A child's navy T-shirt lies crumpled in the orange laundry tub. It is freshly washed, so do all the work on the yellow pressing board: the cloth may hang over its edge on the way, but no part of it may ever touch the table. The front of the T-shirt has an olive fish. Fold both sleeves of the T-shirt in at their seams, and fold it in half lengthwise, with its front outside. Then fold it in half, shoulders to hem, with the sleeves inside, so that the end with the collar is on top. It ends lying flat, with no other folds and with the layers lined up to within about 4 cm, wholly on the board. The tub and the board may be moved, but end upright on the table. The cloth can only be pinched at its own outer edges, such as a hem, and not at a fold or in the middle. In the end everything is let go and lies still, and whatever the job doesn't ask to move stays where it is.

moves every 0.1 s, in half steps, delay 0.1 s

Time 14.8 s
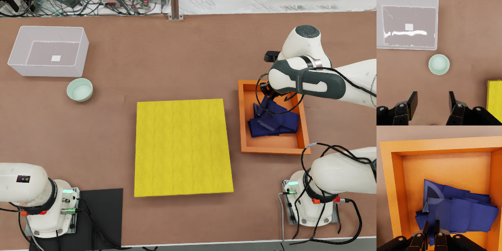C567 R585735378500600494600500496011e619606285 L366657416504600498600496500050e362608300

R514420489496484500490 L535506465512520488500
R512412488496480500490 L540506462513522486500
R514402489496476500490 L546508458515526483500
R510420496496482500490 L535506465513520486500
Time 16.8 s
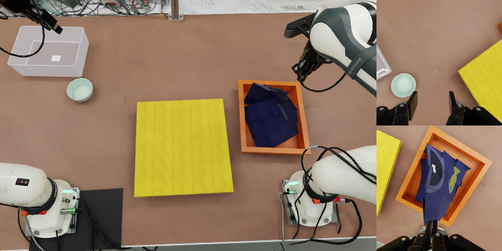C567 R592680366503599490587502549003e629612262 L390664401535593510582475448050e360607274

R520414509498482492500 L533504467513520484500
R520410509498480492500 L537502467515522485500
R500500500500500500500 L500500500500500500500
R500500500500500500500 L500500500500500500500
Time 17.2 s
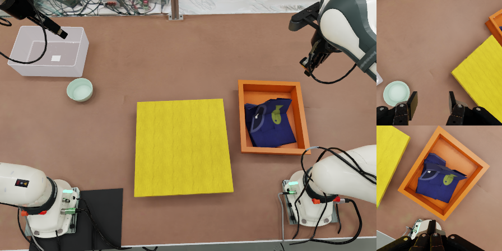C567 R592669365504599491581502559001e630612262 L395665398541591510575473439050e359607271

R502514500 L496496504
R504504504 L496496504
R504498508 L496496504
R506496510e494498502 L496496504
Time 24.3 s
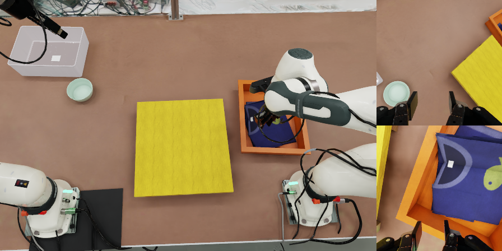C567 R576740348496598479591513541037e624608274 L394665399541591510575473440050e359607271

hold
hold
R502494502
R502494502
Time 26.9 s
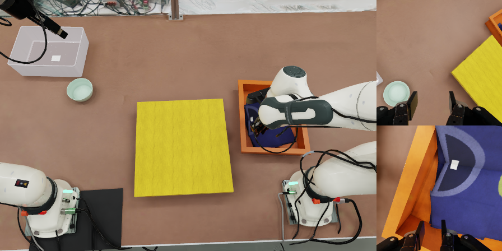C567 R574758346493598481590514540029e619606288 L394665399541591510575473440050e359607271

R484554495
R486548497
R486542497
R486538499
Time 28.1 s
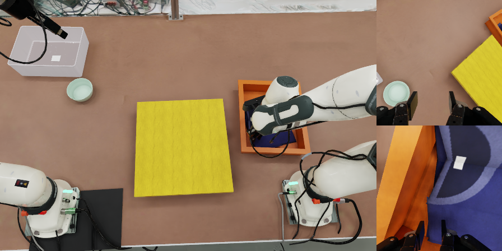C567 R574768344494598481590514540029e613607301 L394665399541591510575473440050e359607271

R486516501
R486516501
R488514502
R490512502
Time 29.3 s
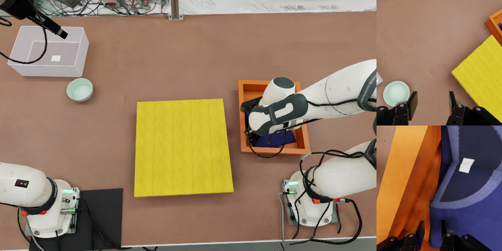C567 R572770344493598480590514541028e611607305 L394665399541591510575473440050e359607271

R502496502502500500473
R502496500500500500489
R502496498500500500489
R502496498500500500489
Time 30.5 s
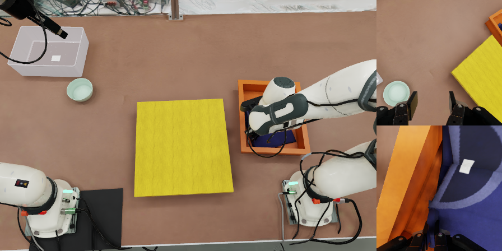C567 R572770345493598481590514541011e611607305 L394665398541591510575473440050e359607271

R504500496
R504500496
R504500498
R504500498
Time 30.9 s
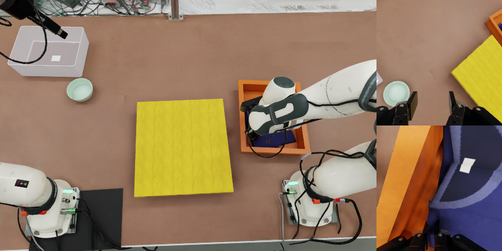C567 R572770345493598480590515541011e611607304 L394665398541591510575473440050e359607271

hold
hold
hold
hold
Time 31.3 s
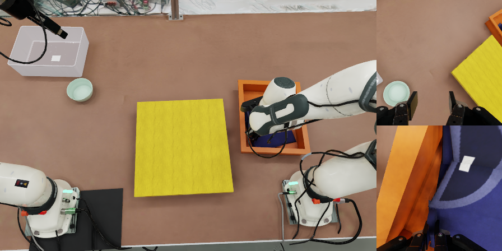C567 R572770344493598480590514541011e611607304 L394665398541591510575473440050e359607271

hold
hold
hold
hold
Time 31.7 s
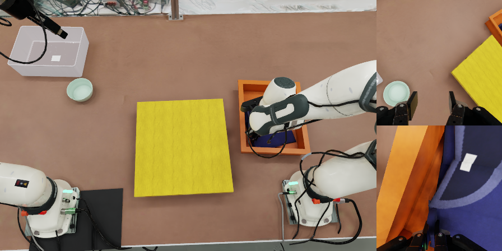C567 R572770344493598480590514541011e611607304 L394665398541591510575473440050e359607271

hold
hold
hold
hold
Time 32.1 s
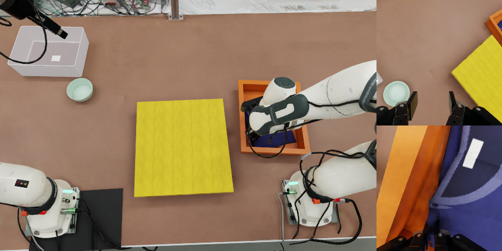C567 R572770345493598480590514541011e611607304 L394665398541591510575473440050e359607271

hold
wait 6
R502468504500498498490
R506434506502496496490
R515396517504490490490
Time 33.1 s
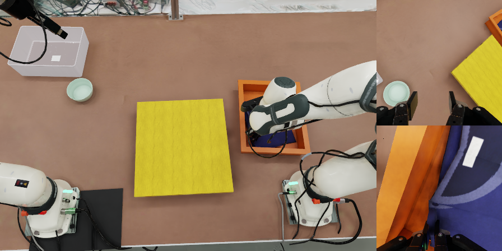C567 R572769344494598479590515541011e612607302 L394665398541591510575473440050e359607271

R523368529509488484490
R531350537511488478490
R534346541513486474490
R536348541511484474490
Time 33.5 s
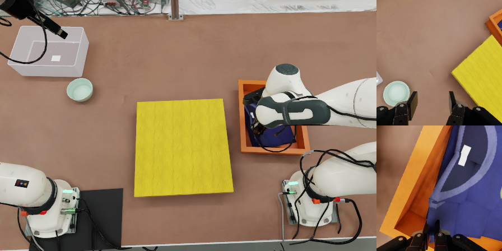C567 R576749347503598480587508549011e620607283 L394665398541591510575473440050e359607271

R534352543511482476490
R532354543507482482490
R530356545502480488490
R523398537500484492490
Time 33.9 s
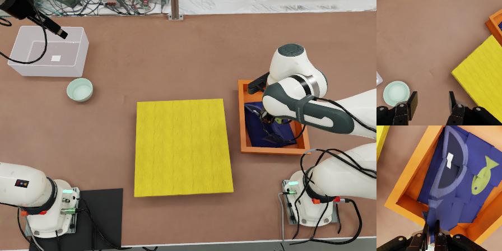C567 R581727350513598483582499558011e626610268 L394665398541591510575473440050e359607271

R515438533500490496490
R509476524502496496490
R507494520
R505496518502498494490
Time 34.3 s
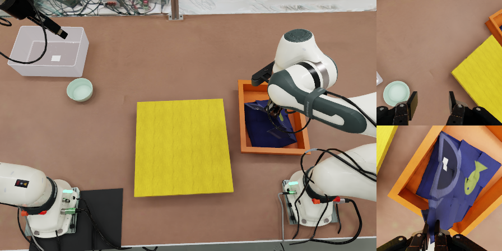C567 R582720352513598484580499560011e627611265 L394665398541591510575473440050e359607271

R505496518502498494490
R501496516
R497498514
R496500512
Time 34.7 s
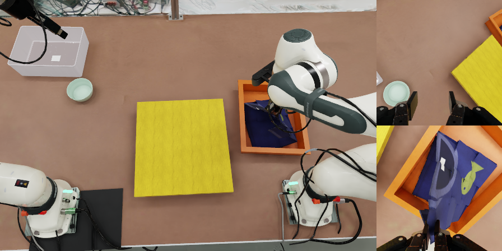C567 R583719353515598485579497561011e627611265 L394665398541591510575473440050e359607271

R496502508
R496502504
hold
hold
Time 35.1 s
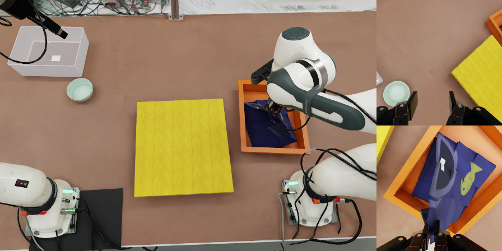C567 R583720354516598484579497561011e626610267 L394665398540591510575473440050e359607271

hold
hold
hold
R508470504498494500490
R514442509498490500490
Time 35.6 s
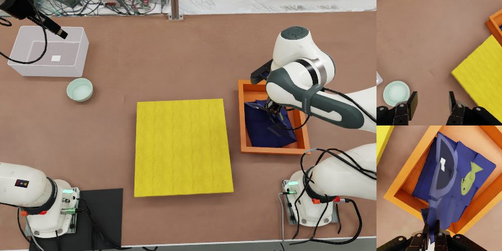C567 R583719355516597484579497561011e626610268 L394665398540591510575473440050e359607271

R518416513496484502490
R517402515496480504490
R517396515496480504490
R518396511496478504490
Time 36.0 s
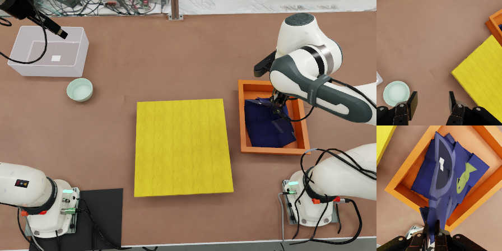C567 R585709357518597483576498565011e627610268 L394665398540591510575473440050e359607271

R516398509496478504490
R514398507496478502490
R512400506498478502490
R508400504498476502490
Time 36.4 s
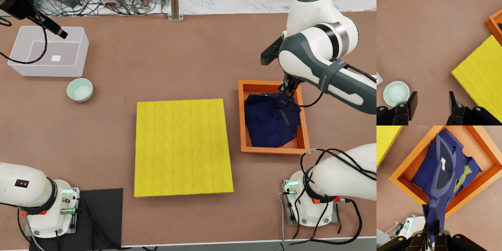C567 R587694359519596482570499571011e628610268 L394665399540591510575473440050e359607271

R504400502498476500490
R502400502498476500490
R500400502496476500490 L512502490504508496500
R498400504496476500490 L525506483508516490500
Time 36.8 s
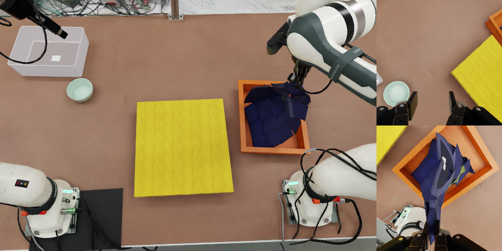C567 R589677360522596484563499578011e628610268 L394665398540591510575473440050e359607271

R496402506496476500490 L537508475511522486500
R490402508494474500490 L547508470513526482500
R486404507494474500490 L549506468513528478500
R482408509494474500490 L549504468513528478500
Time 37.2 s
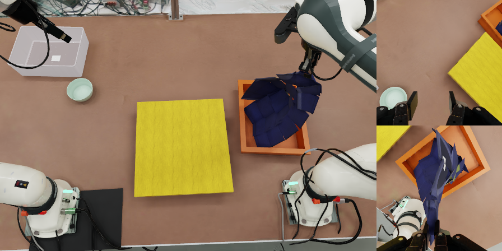C567 R590662360524596485555499583011e628609270 L399667395546588510566474430050e358608268

R470410507494474500490 L547504470513528478500
R458410502494472498490 L549504470513528478500
R452414500494472498490 L549502472513526478500
R442416498496470498490 L549502472515526479500
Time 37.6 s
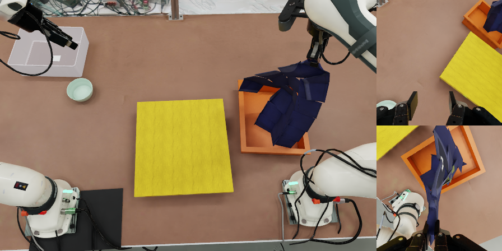C567 R588648360526596487547499588011e626608274 L405669391554584508554473420050e356608265

R436418497496470498490 L549502472515526479500
R434418495496470498490 L549500470515526479500
R430418495496470498490 L549500470513528478500
R426420495498468498490 L549500470515528477500
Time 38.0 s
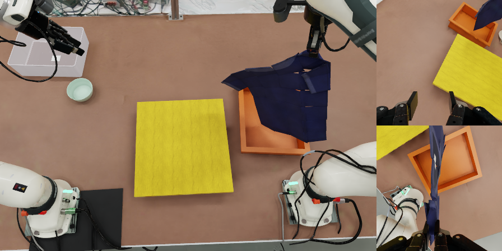C567 R580636359529595489538499593011e623607281 L412670386561579506541475412050e353609263

R426424495498470498490 L547498472513528478500
R416436493502470498490 L549498472515528479500
R408446490506470498490 L551498472515528477500
R408458490508470498490 L549496474513526478500
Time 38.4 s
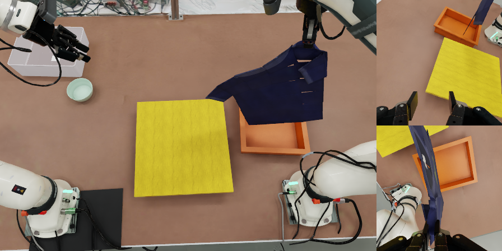C567 R571626357531595495527496596011e619606287 L418672382568574501526478406050e351609263

R402470486512472498490 L547496474513524478500
R399480482514474499490 L547496474513524478500
R395488480518476499490 L547494474515526477500
R391492480520476499490 L547494474515526477500
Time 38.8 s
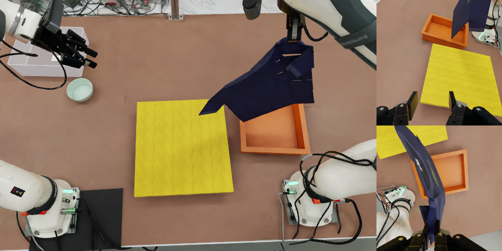C567 R558622355533594506515488598011e615606291 L424673378573568496512482402050e350609264

R387494482522476499490 L547494474515526477500
R385496481522476501490 L547496474513526478500
R383496481522476501490 L549496474513526478500
R381496481520476501490 L549496476513526478500
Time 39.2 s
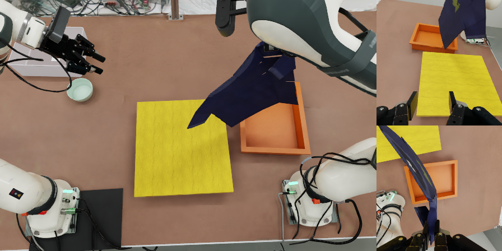C567 R546621353533592519507477597011e611607292 L429675374577563491499488401050e348610264

R387496482520476501490 L547496478511524478500
R406498486512482502490 L537494487507518482500
R418500487510484502490 L532494491505516484500
R428500489508484502490 L530494495505516486500
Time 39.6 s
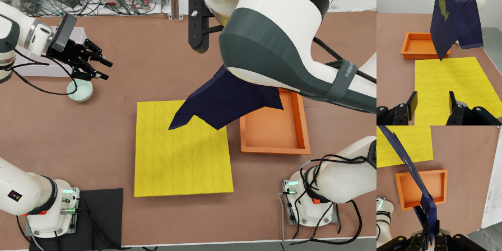C567 R533620350532589532498467594011e605608296 L435676369580558487487494401050e347610266

R432500487508486502490 L528494497505516486500
R437500486508486502490 L528494497503514486500
R443500484506488502490 L526494499500512488500
R451500484504488502490 L522494501500512488500
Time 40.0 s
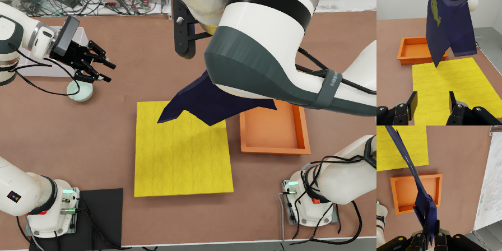C567 R526620350531587538494462592011e602609298 L437676367581556484482498402050e346609266

R457502484502488502490 L520492501500510490500
R461502484502490502490 L520492503500510490500
R461500484502490502490 L520492503498510490500
R461500482504490502490 L520492503498510488500
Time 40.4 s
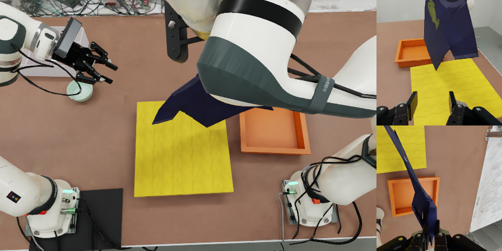C567 R523620350530586540492460591011e600609299 L438676366581555483479500402050e346609267

R465502483502490502490 L518492505498508490500
R473504485500492500490 L516492509498506490500
R476504487498492500490 L514490509498504492500
R478502487498494502490 L514488509496504492500
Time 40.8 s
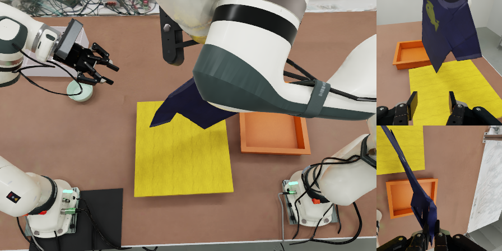C567 R521619349530586542491458590011e599610299 L439677366582554481477501403050e347609268

R481502485498494502490 L514488509496504492500
R483502485498494500490 L512492508498504494500
R485502485498494500490 L508494510
R490502492 L506494510
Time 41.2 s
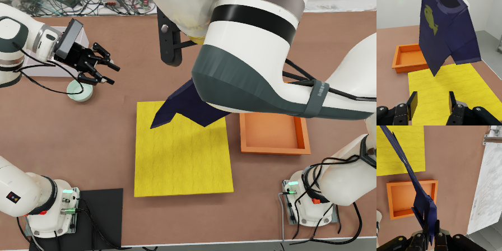C567 R519620348528586543489459590011e598610300 L440676366583551480476501403050e347609269

R496502496 L504494508
L502496504
hold
hold
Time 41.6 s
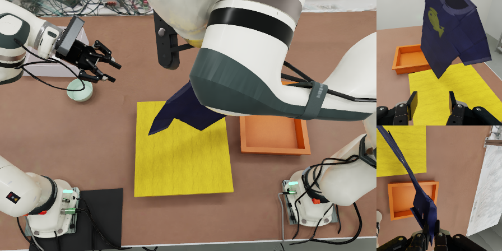C567 R518620348528586542489459591011e597610300 L441675367583551479475501403050e348608271

L498500496
L498500496
L498500496
L498500496
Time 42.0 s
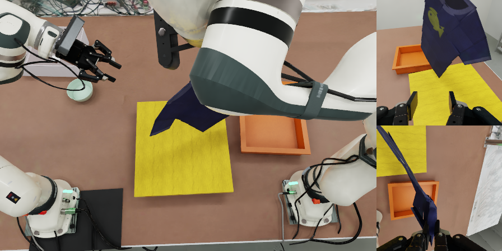C567 R519620348528586542489459591011e597610300 L441675367583551479475501403050e348608271

L498500496
L498500496
L498500496
L498500496
